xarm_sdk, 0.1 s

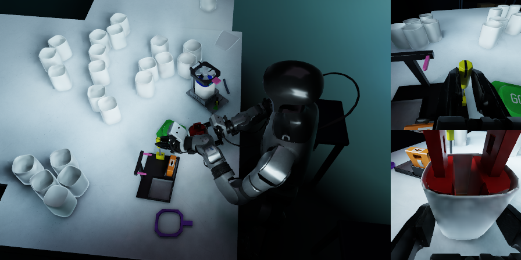R 277 -33 39, 77 56 -31, 59 -81 0, 72. L 391 76 113, 95 11 -28, 11 -99 -3, 16. Camera 58 608 1090, 20 -53 -83, -94 -35 0
right.set_servo_cartesian([277.0, -33.1, 39.1, -179.7, -72.1, 35.5])
right.set_gripper_position(762)
left.set_servo_cartesian([391.3, 75.5, 112.8, -174.8, -73.8, 1.4])
left.set_gripper_position(168)

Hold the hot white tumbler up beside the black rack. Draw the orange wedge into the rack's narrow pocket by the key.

right.set_servo_cartesian([277.2, -33.0, 39.1, -179.6, -72.0, 35.4])
right.set_gripper_position(633)
left.set_servo_cartesian([393.7, 72.9, 120.6, -179.9, -75.6, 11.6])
left.set_gripper_position(4)
